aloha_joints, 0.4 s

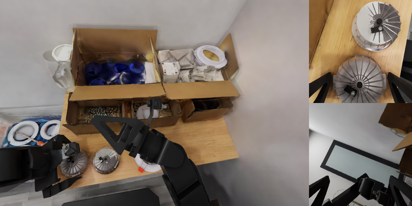R joints -6 24 9 -124 -115 -11 37, 360 -88 211, 45 85 25, 38 7 -92, 99. L joints 49 -36 -77 118 56 2 -65, 316 25 18, 12 -47 -87, -97 -26 0, 94. Camera 237 -144 503, 47 -19 -86, -14 -98 14
[0.859, -0.624, -1.340, 2.063, 0.973, 0.027, -1.133, 0.94, -0.108, 0.426, 0.162, -2.168, -2.003, -0.191, 0.639, 0.99]

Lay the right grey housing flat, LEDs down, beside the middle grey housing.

[0.948, -0.647, -1.257, 2.178, 1.102, 0.078, -1.262, 0.95, -0.108, 0.426, 0.162, -2.168, -2.003, -0.191, 0.639, 1.00]
